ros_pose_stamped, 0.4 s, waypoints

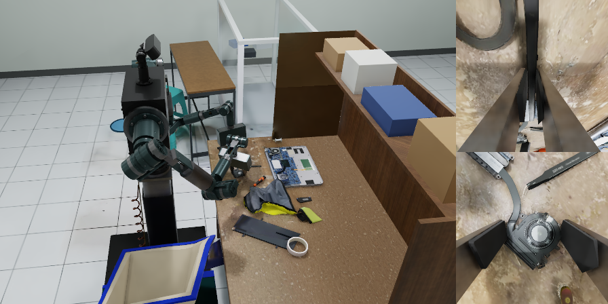R 406 118 16, 22 35 -91, 83 -55 -1, 64. L 403 287 15, 7 -8 -99, 97 25 5, 8. Camera 112 -1552 1294, 12 82 -56, 99 -14 0
right_pose: {position: {x: 0.4055, y: 0.1184, z: 0.0161}, orientation: {x: -0.863, y: -0.460, z: -0.183, w: 0.103}}
right_gripper: {position: 0.0636}
left_pose: {position: {x: 0.4031, y: 0.2871, z: 0.0150}, orientation: {x: 0.614, y: 0.787, z: -0.007, w: 0.052}}
left_gripper: {position: 0.0081}

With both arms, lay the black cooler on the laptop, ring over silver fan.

right_pose: {position: {x: 0.4052, y: 0.1181, z: 0.0273}, orientation: {x: -0.862, y: -0.461, z: -0.183, w: 0.103}}
right_gripper: {position: 0.0559}
left_pose: {position: {x: 0.4034, y: 0.2862, z: 0.0259}, orientation: {x: 0.621, y: 0.782, z: -0.005, w: 0.052}}
left_gripper: {position: 0.0000}
